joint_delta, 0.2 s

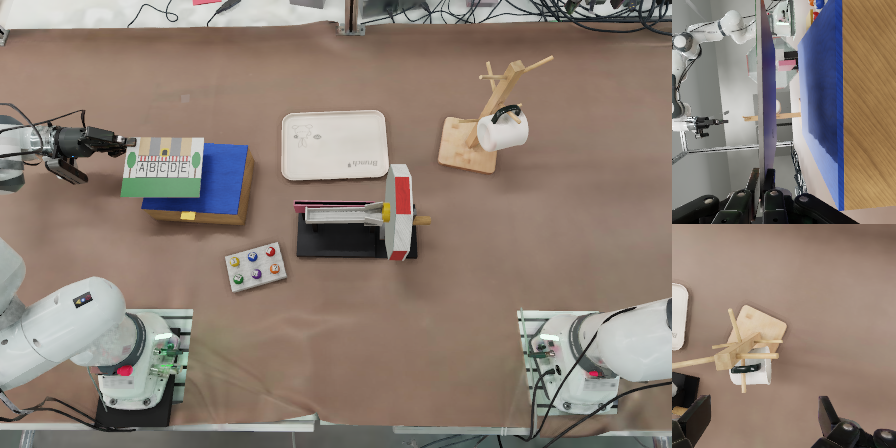R joints 16 2 -8 -88 3 92 -3, 573 -434 470, 1 5 -100, 19 -98 -4, 86. L joints 33 41 3 -108 -61 74 -111, 481 558 158, 1 -100 -2, 6 2 -100, 4. Camera -43 27 1046, 32 1 -95, 0 -100 -1

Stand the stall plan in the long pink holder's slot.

L481429491411478514564496
